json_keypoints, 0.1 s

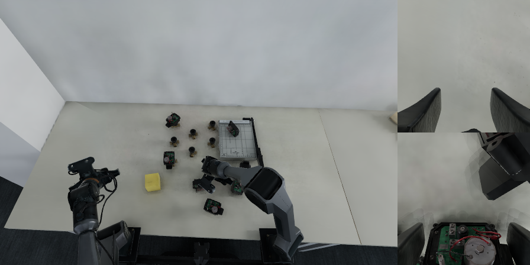R 294 -80 -12, 26 -23 -94, 65 76 0, 77. L 197 386 171, 58 28 -77, 44 -90 0, 45. Camera -94 -2 937, 54 2 -84, 4 -100 0
{"right": {"points": [262.6, -53.2, 100.5, 262.4, -117.1, -12.0, 325.2, -43.2, -12.3]}, "left": {"points": [128.1, 352.2, 262.6, 211.6, 356.8, 170.6, 183.1, 415.6, 170.8]}}

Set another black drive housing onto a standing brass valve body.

{"right": {"points": [265.4, -55.8, 100.2, 265.0, -120.2, -11.8, 328.1, -47.8, -12.5]}, "left": {"points": [128.1, 352.4, 262.6, 211.8, 356.9, 170.6, 183.1, 415.8, 170.7]}}
